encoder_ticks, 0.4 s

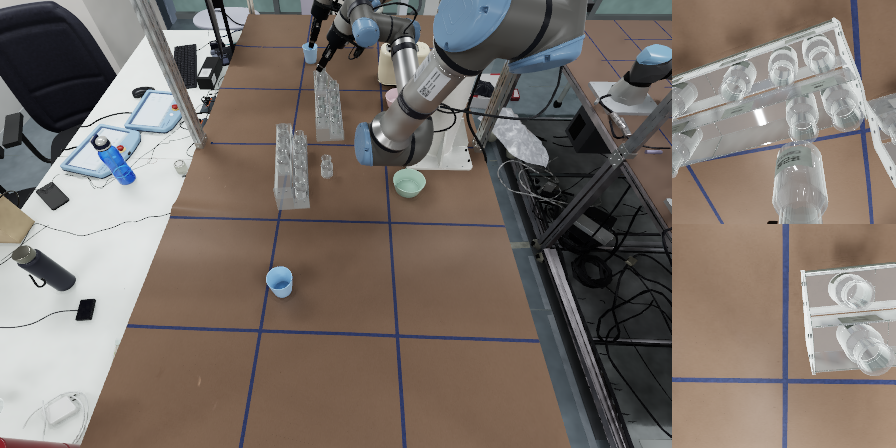R joints 53 -79 120 -87 108 -127, 519 -385 243, 34 -1 -94, 2 100 -1, 79. L joints -23 -154 -95 -81 -81 119, 462 -122 287, 48 -14 -87, 27 96 0, 36. Camera 367 1110 1000, 2 -58 -82, -100 -3 -1
2649,1152,3417,1058,3275,608,79,1788,296,965,1132,1130,3404,36

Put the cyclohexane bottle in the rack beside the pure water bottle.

2665,1111,3442,1074,3282,597,88,1830,116,1273,1131,1206,3127,0
